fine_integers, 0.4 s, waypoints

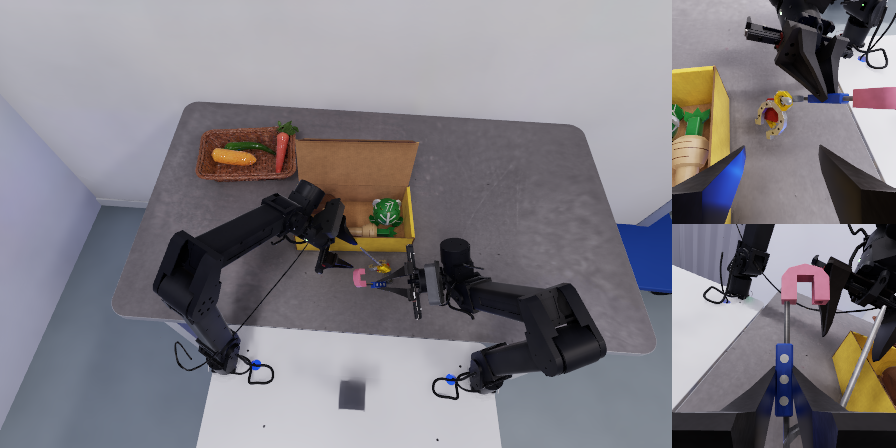R 180 -55 104, -9 98 -20, 93 16 33, 14. L 244 22 124, -14 -78 -61, -99 14 4, 61. Camera -160 45 957, 50 2 -86, 7 -100 2
18029,-5483,10448,-10551,-16588,-12703,1377,24440,2164,12389,15431,-17451,7150,6051

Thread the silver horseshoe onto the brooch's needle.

17829,-5496,10448,-11028,-16468,-12176,0,23922,3934,13789,17207,-16679,5358,4920
